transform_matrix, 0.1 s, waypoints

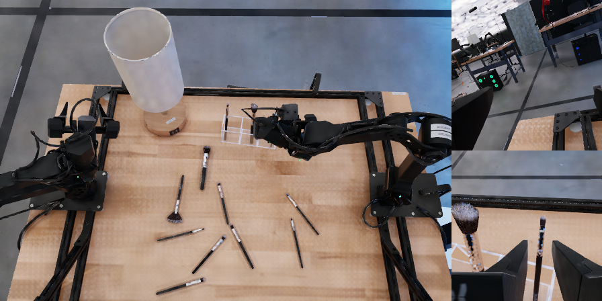R 213 -120 122, 82 16 -55, 14 -99 -9, 18. L 189 437 192, 97 22 -1, 20 -90 -39, 80. Camera -326 35 1025, 42 0 -91, 2 -100 1
right matrix: 0.556 0.137 0.820 0.213 0.005 -0.987 0.162 -0.120 0.831 -0.086 -0.549 0.122; gripper: 0.018
left matrix: 0.099 0.202 0.974 0.189 -0.380 -0.897 0.225 0.437 0.920 -0.392 -0.012 0.192; gripper: 0.080

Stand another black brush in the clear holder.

right matrix: 0.552 0.135 0.823 0.211 0.000 -0.987 0.162 -0.120 0.834 -0.090 -0.545 0.126
left matrix: 0.099 0.203 0.974 0.189 -0.380 -0.897 0.225 0.437 0.920 -0.393 -0.012 0.192
